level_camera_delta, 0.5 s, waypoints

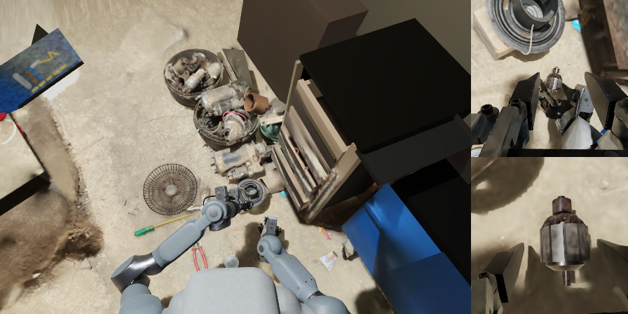R 140 1502 353, 9 86 50, 98 0 -18, 70. L 30 1260 385, 41 84 35, 90 -45 3, 42. Camera 1521, -2 90 44, 100 2 0

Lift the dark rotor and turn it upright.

R501502501500500499458 L499500500500500500499
